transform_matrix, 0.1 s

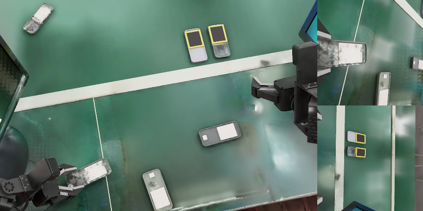R 477 -276 260, 75 2 -66, 3 -100 0, 106. L 369 249 52, 18 -68 -71, -97 -25 0, 46. Camera 134 69 1131, 34 -7 -94, -19 -98 0
right matrix: 0.662 0.026 0.749 0.477 0.020 -1.000 0.017 -0.276 0.750 0.003 -0.662 0.260; gripper: 0.106
left matrix: 0.183 -0.967 0.177 0.369 -0.686 -0.254 -0.682 0.249 0.704 0.003 -0.710 0.052; gripper: 0.046

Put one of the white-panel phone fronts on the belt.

right matrix: 0.662 0.026 0.749 0.477 0.020 -1.000 0.017 -0.276 0.749 0.003 -0.662 0.260; gripper: 0.107
left matrix: 0.207 -0.958 0.197 0.374 -0.680 -0.286 -0.675 0.250 0.703 0.005 -0.711 0.054; gripper: 0.032
